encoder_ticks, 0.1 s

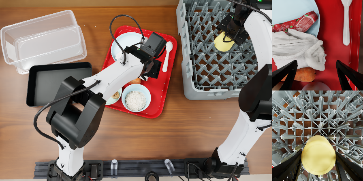R joints -7 124 112 -56 16 35, 498 -355 151, 30 -30 -90, -71 -70 -1, 60. L joints -36 120 88 -38 -8 -19, 391 -14 76, 34 -10 -94, -28 -96 0, 75. Camera 66 30 789, 30 -1 -95, -2 -100 0
1971,3462,3320,1411,2225,2443,60,1638,3409,3045,1612,1960,1831,75

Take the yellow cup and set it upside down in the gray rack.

1966,3466,3223,1494,2224,2438,56,1641,3430,3000,1659,1969,1837,74
